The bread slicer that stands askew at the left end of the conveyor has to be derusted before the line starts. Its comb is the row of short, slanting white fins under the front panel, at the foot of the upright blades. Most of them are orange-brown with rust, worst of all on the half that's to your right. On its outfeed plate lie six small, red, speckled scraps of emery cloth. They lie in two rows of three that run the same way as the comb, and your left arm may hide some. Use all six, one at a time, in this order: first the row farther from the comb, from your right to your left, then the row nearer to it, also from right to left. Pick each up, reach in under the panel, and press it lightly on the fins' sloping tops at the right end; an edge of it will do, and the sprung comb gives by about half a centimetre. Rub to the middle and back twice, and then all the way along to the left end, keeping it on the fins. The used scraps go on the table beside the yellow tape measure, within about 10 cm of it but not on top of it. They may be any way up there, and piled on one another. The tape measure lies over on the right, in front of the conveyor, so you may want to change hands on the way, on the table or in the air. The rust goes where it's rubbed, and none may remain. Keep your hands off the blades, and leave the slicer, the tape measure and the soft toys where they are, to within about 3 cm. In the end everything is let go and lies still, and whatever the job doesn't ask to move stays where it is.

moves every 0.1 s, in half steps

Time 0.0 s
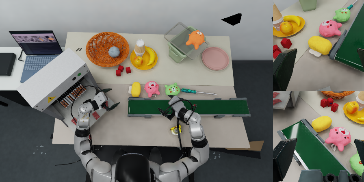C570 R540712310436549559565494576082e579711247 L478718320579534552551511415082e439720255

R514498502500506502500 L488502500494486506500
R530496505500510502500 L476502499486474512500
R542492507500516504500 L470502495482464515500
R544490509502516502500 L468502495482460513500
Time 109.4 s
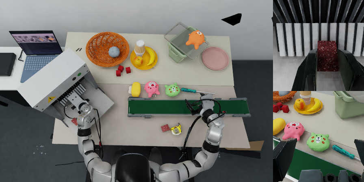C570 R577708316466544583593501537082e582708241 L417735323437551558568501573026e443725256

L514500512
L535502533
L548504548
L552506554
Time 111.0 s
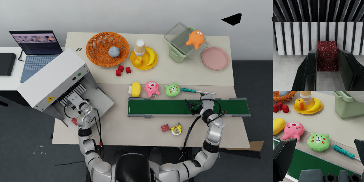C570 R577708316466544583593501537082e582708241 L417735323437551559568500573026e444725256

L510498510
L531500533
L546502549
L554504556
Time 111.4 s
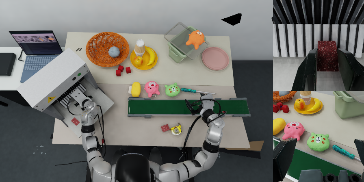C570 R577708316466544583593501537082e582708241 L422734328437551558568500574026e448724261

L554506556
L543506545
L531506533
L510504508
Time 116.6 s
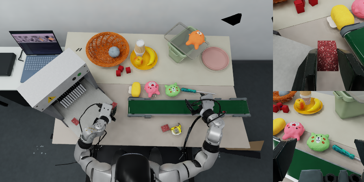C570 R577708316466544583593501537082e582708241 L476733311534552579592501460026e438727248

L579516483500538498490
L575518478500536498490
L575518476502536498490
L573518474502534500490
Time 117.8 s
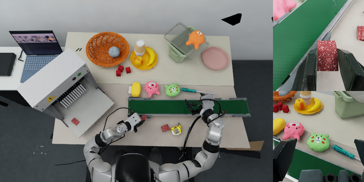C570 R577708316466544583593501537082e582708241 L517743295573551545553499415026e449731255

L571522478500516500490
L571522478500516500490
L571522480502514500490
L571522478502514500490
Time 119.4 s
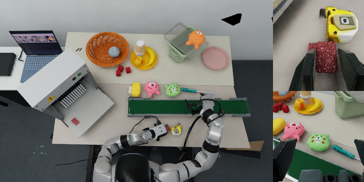C570 R577708316466544583593501537082e582708241 L550758282580552529534500406038e472735257

L504498500500500498519
L504498500
L504498500
L504496500
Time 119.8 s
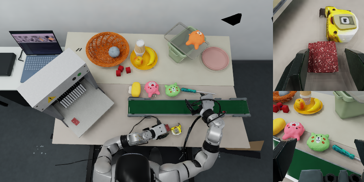C570 R577708316466544583593501537082e582708241 L550758282580552529534500406048e472735257

L502496500
L502484500
L502474500
L492456494
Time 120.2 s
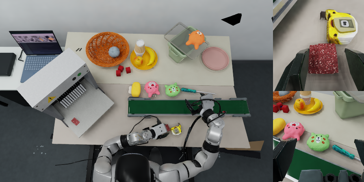C570 R577708316466544583593501537082e582708241 L550756283580552530534501406048e472735257

L484442491
L486456490
L494478494
L498494498
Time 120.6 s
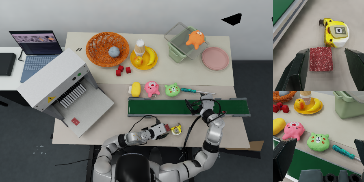C570 R577708316466544583593501537082e582708241 L548750281581552529534500406048e472734258

hold
L500496500
hold
hold
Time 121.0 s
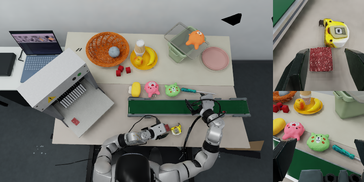C570 R577708316466544583593501537082e582708241 L548749281581551529534500406048e471734258

hold
hold
L479490517500490500500
L457480531500480500500
L443472538500474498500
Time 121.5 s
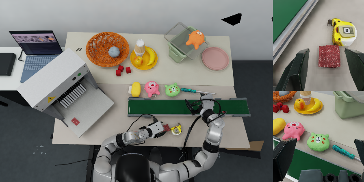C570 R577708316466544583593501537082e582708241 L544747285578551535541501409048e470734258

L439472538498474498500
L437470538498474500500
L437472538498472500500
L435474536498472500500
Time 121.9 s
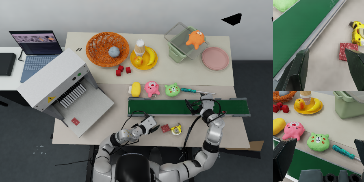C570 R577708316466544583593501537082e582708241 L533741292571551548556500417048e467735257

L433476534498470500500
L431478532500470500500
L431480530498470500500
L429482526498470500500
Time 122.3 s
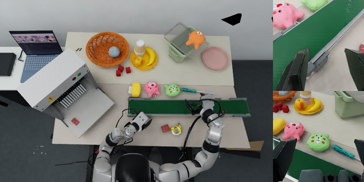C570 R577708316466544583593501537082e582708241 L521737299561550561571501429048e466736256

L427484524498468500500e478498499
L425488518498468502500e466496499
L428490514496468500500
L432490508496468496500
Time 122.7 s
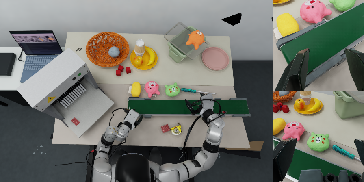C570 R577708316466544583593501537082e582708241 L507733303546550573584501446048e461736255

L424496506498466498500
L422498501498466498500e439492482
L424500498498466498500e433488480
L426502496496466498500
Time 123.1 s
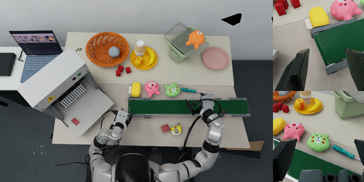C570 R577708316466544583593501537082e582708241 L492732304529550582594502466048e452735252

L434504494496468496500
L424504496498464498500
L420504497498464498500e453486470
L418502495498462500500e447480468
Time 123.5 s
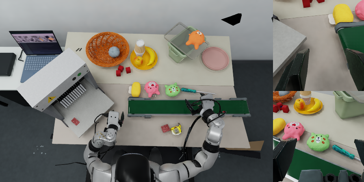C570 R577708316466544583593501537082e582708241 L478732303510550586599502487048e446734247

L420502495498462498500
L428504490498464496500
L420504491498462498500
L416502491500462500500e461478465
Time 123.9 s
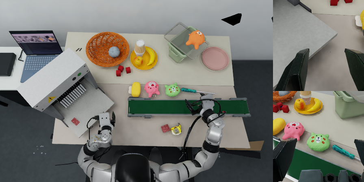C570 R577708316466544583593501537082e582708241 L465733302492551586600500509048e440732242

L416502489500462500500e459472463
L416500487500462500500
L420500487500462498500
L415500483500462500500
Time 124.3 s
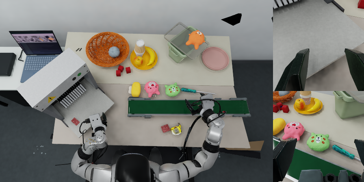C570 R577708316466544583593501537082e582708241 L451733299474551582595500530048e435729236

L413502481500460500500
L409500479500460502500e475474465
L409498477500460502500e473470465
L417500477500462502500
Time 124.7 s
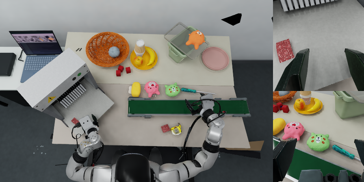C570 R577708316466544583593501537082e582708241 L437733295457551574587500550048e431726230

L431500478500468500500
L439500480500472502500
L458500487500482502500
L464500487500484502500e488480486
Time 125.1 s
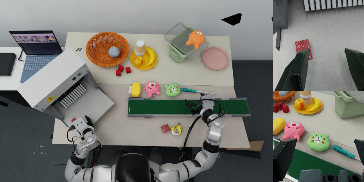C570 R577708316466544583593501537082e582708241 L430732292448551569580499561048e431725227

L466502487498484502500e485476484
L466502487498484502500
L472506489498488500500
L472504489498490502500
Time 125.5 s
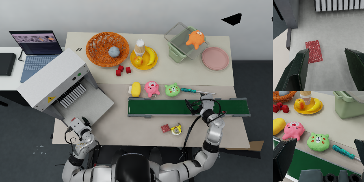C570 R577708316466544583593501537082e582708241 L426733290444551565575499566048e429722225

L472502491498490502500
L472500491498488502500
L474502489498488504500
L480502491498492504500e492482492
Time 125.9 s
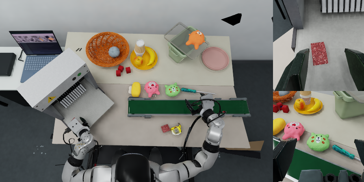C570 R577708316466544583593501537082e582708241 L424733290441551563573499569048e429722224

L484502493498494504500e492482492
L488502496
L492504498
L490502496
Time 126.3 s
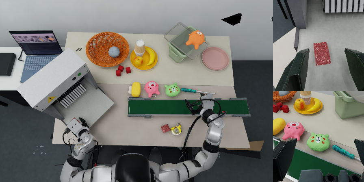C570 R577708316466544583593501537082e582708241 L423733289441551562572499569048e428720224

L490502496
L490502496
L494498498
L496500500
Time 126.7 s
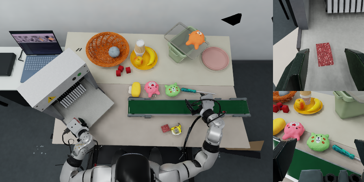C570 R577708316466544583593501537082e582708241 L422733289439551561571500570048e428720223

hold
hold
hold
hold
L496510504500494500500
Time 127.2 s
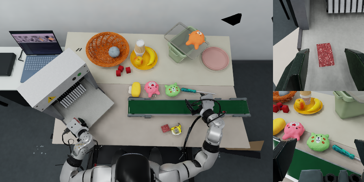C570 R577708316466544583593501537082e582708241 L422733289439551561571501571048e428721224

L490522508500486500500
L486532510498482498500
L484536509498482500500
L488536504498486500500
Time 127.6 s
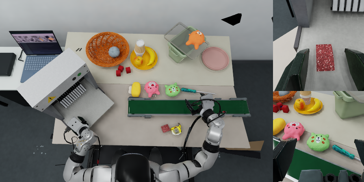C570 R577708316466544583593501537082e582708241 L420738291434551555564500577048e430724227

L492532502498490500500
L498526502
L500522502
L502514502500502500460
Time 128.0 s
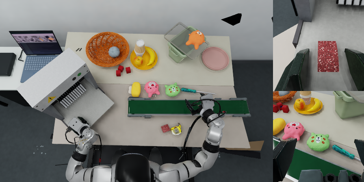C570 R577708316466544583593501537082e582708241 L418741291431550553561500579041e432726227

L504510500500502500460
L504510498498502498467
L504510498498500498475
L504510496496502498475
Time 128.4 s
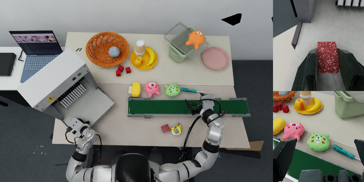C570 R577708316466544583593501537082e582708241 L418741292431549553561500579026e432726227

L504510496496502498475
L504498498
L504488496
L498468502
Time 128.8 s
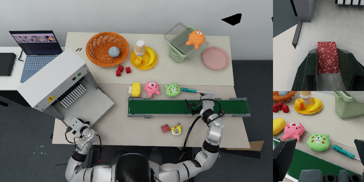C570 R577708316466544583593501537082e582708241 L419741291432552552562502579026e431725227

L490448510500506500490
L490454512504504500490
L496474508
L498488504
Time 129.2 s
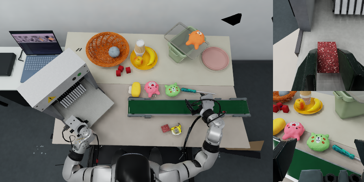C570 R577708316466544583593501537082e582708241 L418737292434552554564502577026e429722228

L498490504
L496490504
L498490504
L498490502
